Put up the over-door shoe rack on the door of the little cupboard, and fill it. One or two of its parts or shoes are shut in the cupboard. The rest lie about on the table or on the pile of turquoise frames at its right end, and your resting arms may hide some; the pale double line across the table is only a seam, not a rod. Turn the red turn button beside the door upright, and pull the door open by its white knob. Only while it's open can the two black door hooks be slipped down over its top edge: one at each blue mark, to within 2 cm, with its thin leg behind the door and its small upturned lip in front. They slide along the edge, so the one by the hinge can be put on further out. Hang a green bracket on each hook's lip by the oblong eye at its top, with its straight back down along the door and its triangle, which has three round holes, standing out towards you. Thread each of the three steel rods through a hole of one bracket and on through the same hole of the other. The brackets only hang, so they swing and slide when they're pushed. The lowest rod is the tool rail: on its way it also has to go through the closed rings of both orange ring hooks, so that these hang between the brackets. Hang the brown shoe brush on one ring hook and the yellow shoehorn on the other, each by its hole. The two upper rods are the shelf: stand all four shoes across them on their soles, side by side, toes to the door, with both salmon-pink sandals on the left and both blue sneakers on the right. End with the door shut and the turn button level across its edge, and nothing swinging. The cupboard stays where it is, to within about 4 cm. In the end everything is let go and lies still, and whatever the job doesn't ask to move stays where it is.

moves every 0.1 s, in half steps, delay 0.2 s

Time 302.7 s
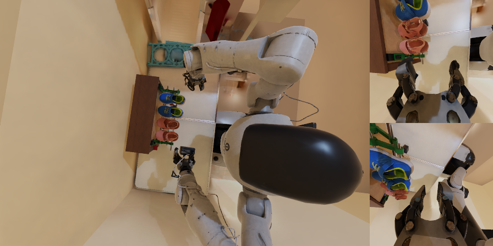C587 R516704308508598480597496523029e564590294 L493705219492580559597520485085e539590151

done
